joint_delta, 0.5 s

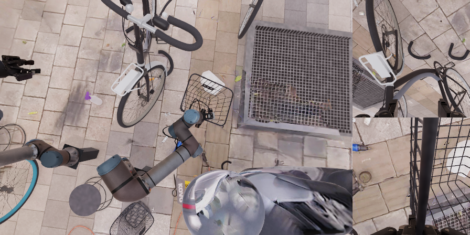R joints 54 -77 95 -126 -98 60, 581 -601 648, 17 -31 -94, 98 -7 20, 5. L joints 80 -101 72 -101 -106 13, 511 271 1039, 55 -38 -74, 50 87 -7, 55. Camera 389 -476 1812, 12 4 -99, 31 -95 0

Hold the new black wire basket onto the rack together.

R536314483614618261495 L500500500500500500501
